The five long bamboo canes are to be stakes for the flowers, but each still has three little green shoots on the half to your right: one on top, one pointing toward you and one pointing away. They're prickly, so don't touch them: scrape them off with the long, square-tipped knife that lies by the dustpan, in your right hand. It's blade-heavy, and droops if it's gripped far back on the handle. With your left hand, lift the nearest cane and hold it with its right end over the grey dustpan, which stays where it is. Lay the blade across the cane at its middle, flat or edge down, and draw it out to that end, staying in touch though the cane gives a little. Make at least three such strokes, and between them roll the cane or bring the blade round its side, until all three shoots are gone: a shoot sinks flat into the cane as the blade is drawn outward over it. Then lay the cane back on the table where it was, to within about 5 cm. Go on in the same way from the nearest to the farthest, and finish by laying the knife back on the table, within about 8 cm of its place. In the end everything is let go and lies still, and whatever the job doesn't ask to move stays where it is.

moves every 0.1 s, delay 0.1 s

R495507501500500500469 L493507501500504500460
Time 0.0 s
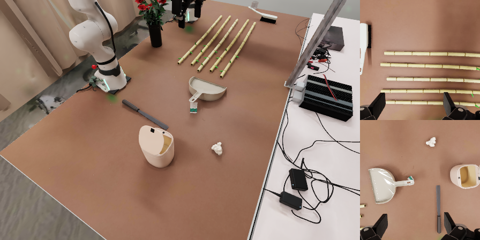C553 R506575401499600499441499419089e408532461 L636585622497600500455499411088e540533687

R491513501500500500469 L487514501500507500460
R484523502500500500470 L477524502500513500460
R477530503500500499485 L467530503499516499476
R474528505 L464527504499516499492
R469530507 L460527505499516499500
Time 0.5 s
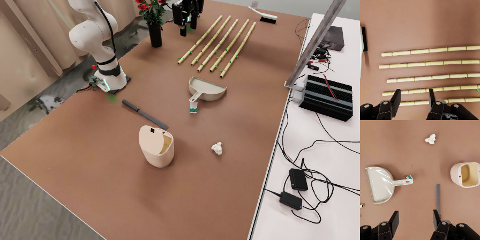C553 R504582400498600500441498419058e406531461 L632593621496600502445499416047e538533688

R466531508 L458528506498517499500
R467530509 L460527505498516499500
R466532509499499497500 L460529505498517499500
R466534509499499497500 L459530505498518499500
R468532508499499497500 L461528504497517499500
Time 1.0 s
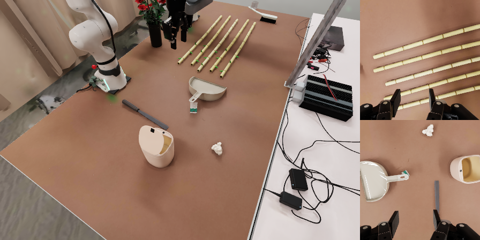C553 R494595402498600500441499419058e397530467 L620605623496600503427499432048e527530693

R468533508 L460529504497517499500
R468533508 L460530505497518498500
R469530507 L462528504497517498500
R469531507 L461529504497517499500
R468532507498499498500 L460529504498518499500
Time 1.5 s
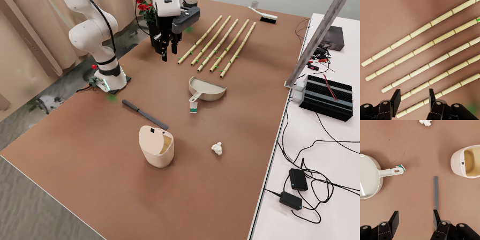C553 R485609403498600500441499419058e389529471 L608618623497600502414499449048e519530697

R469530507498499498500 L462527504498517499500
R468531506498499498500 L462527504497517499500
R468531506498499497500 L461528504497518499500
R469529505497499497500 L463526504497517499500
R468530505497499498500 L462527504497517499500
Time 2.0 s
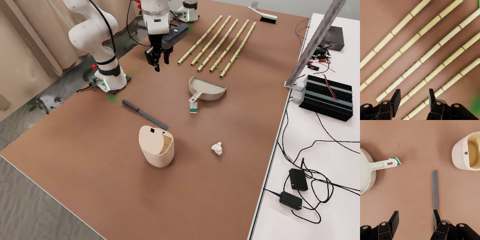C553 R476622405499600501441500419058e384530475 L596631624497600503405498470048e513530701

R467530505497499498500 L461528504497517498500
R469528504497499498500 L463526503497517498500
R469529504497499498500 L462527504497517499500
R469530504498499498500 L462527504497518499500
R470528504498499498500 L465525504497517499500
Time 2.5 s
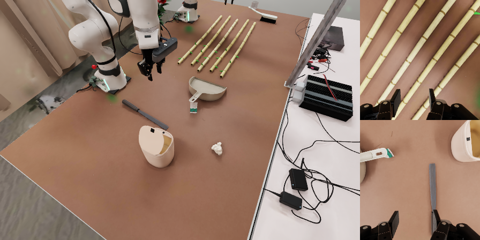C553 R467634406500600501441500419058e379530477 L584643625498600503400498491048e510530704

R470529504497498498500 L464526504497517499500
R469530504497498498500 L463527503497517499500
R471527505497499498500 L465525503497517499500
R470528505497499498500 L464526503497517499500
R470529505497499497500 L464527503497518499500
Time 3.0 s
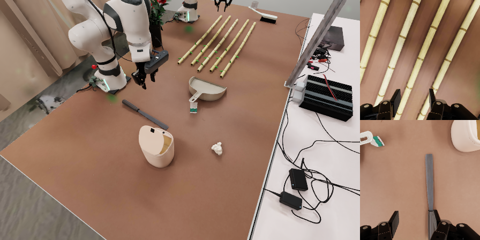C553 R458647408500600501441500419058e377531479 L573655626498600503401498513048e508531706

R472527504497499497500 L466525503497517499500
R471528504498499498500 L465526504497517499500
R471528504498499498500 L464528503497517499500
R472527504498498498500 L466527503497517499500
R475524503497498498500 L471529502498514499500
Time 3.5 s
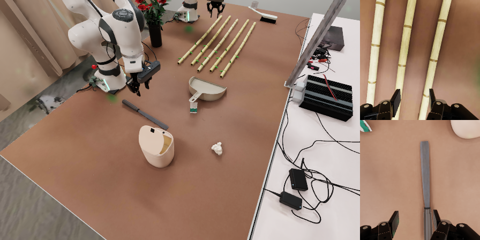C553 R449660409500600501441501419058e376531479 L561667627499600502406499534048e509531706

R479520503497499498500 L477529501498511500500
R483516502498499498500 L483528499499508500500
R486513501 L486526498499507501500
R488510500 L488523497499505501500
R490507499 L490516497499504501500
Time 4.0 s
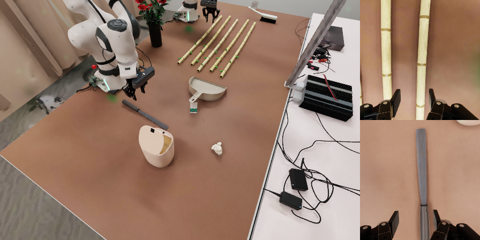C553 R443667410502600500441501419058e376531479 L556676628501600501410501544048e511530703

R491506499 L492513497500503501500
R492506498 L493511497
R493506498 L494511497
R493506498 L495511497
R492507498 L496512498
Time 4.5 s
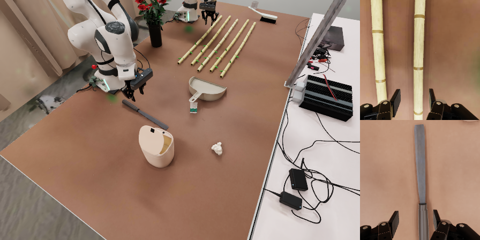C553 R441669411502600500441501419058e376531479 L554680628500600501411500546048e515530699

R492507498 L496512499
R493506498 L497509499
R495505498 L497506500
R496503497 L498503499
R497502497
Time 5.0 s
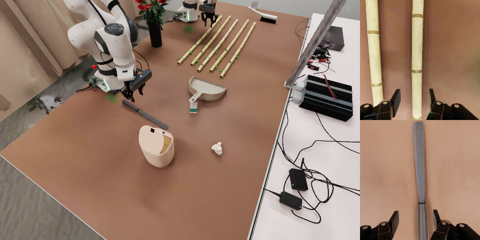C553 R440670411502600500441501419058e376531479 L554683628499600501411499546048e517530696

R497502497
R497502497
R497502498
R497502499
hold
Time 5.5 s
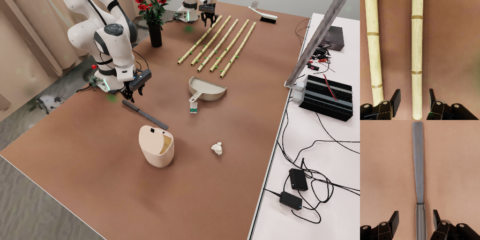C553 R439671410502600499442500419058e376531479 L553683627500600500412500547048e517530695

hold
hold
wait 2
R500510499 L500508500
R500521498 L500517500
R500535498 L500526501
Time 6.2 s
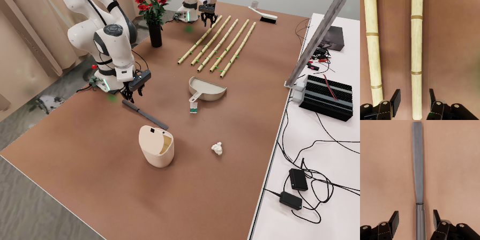C553 R440672410503600498442500419058e379531476 L553684627500600500412500547048e519530693

R499545498 L500533501
R500551498 L500531500
R501553498 L500526499
R503545499 L500519498
R504537500 L502514496
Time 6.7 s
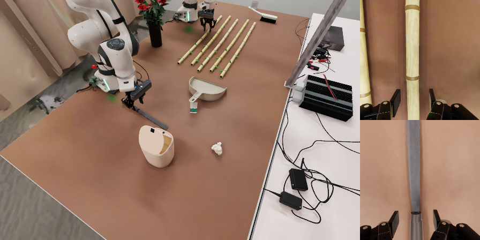C553 R438688409503600497442500418058e392530464 L552694629500600500412500547048e527532684

R506526498 L503508495
R507519496 L504504496
R508511496 L504501496
R508505497 L505500497
R508502498 L505499497
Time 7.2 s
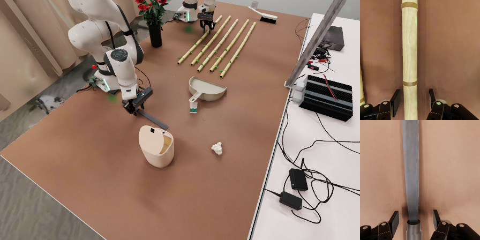C553 R437696409502600498443500418058e403532455 L552697628500600500412500547048e530533680

R508500499 L505499497
R508499500500501499460 L504499498500500500460
R508499500500501500460 L503500499500500500460
R507500500500500500460 L502501501500500500460
R504500500500501500460 L501501501500500500469
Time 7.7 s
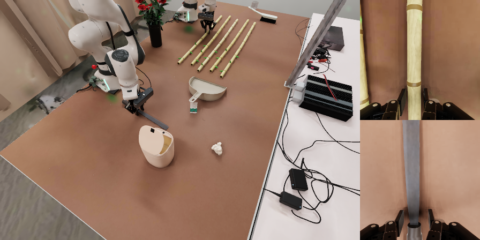C553 R439696409503600498443500418028e404532454 L553696627500600500412500547020e531533681

R501501500500501500473 L500501501500500500480
R499501500500501500482 L500501501500500500480
R499501500500501500483 L500501501500500500480
R499501500500501501483
hold
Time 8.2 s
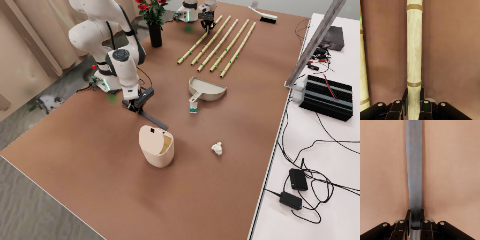C553 R439696409503600498442500418017e404532454 L553696627500600500412500547020e531533680

hold
hold
hold
hold
hold
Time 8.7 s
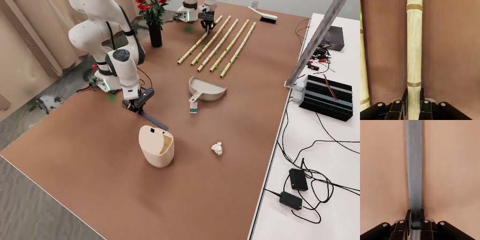C553 R440696409502600498442499419017e404532454 L553696627500600500412500547020e530533681

R499487501 L499487501
R499472501 L499473501
R499449501 L499452496501500501490
R501426501 L498431489501500501490
R505408502499500495490 L495420472501499502490
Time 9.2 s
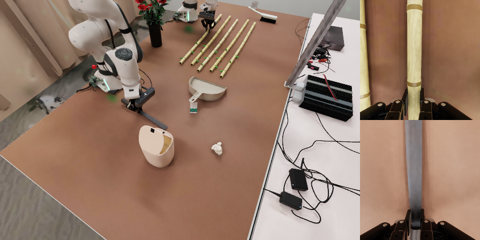C553 R438691409496600501442498418017e397531459 L554691628497600503410496544020e526532685

R506422501497500493490 L494434475
R506421504496499493490 L491439468500498503490
R507432510497498494490 L488454465501496506490
R509438515498498496490 L486462459502494508490
R514440516498497496490 L485466453503493509490
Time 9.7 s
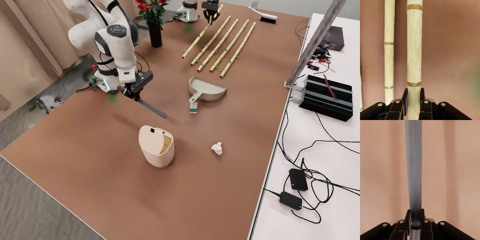C553 R440667410499600501443500418017e374531477 L555671618494600506408493539020e517530695

R514452512498498496490 L484476461502495508490
R520456518498497496490 L482479459503495509490
R526459525500496496490 L481480456503495510490
R531458531501495496490 L480476451504494511490
R527464526500496495490 L480479458502495509490
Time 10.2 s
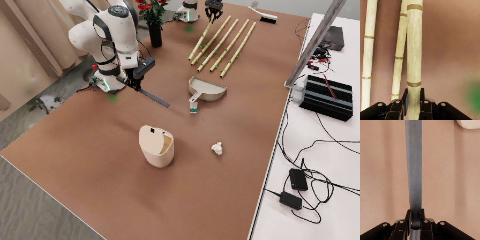C553 R445655416497600500447499415017e366534484 L555665606487599510406485531020e522531689

R529467528500496495490 L480477456502495509490
R531470532501495495490 L478476455502495510490
R534470538502494496490 L477472451503494511490
R529473531502495496490 L478475458502496510490
R530475532502495496490 L478474456502496511490
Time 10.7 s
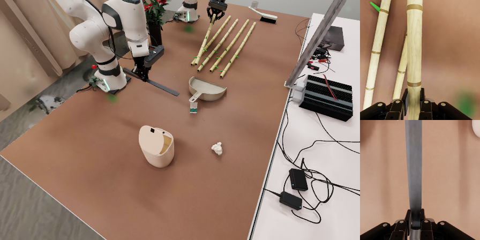C553 R455649425497600501452499412017e364535483 L555659593479597513405477522020e529533680

R532477533502495496490 L476473455503495513490
R536478538502494496490 L475469450503494514490
R530481532502495497490 L477472457502496512490
R531482532503495498490 L477473458502496514490
R533482533503495498490 L475474460502496516490
